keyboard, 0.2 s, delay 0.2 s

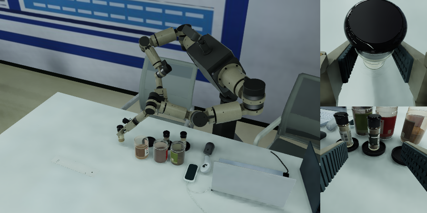R 18 1149 1607, 11 35 -93, -99 0 -11, 61. L -234 1181 1453, -59 74 32, 48 0 88, 38. Camera 1276, 0 56 83, 100 0 0

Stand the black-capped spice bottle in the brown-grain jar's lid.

L> d11 f2 w10 e1 x38
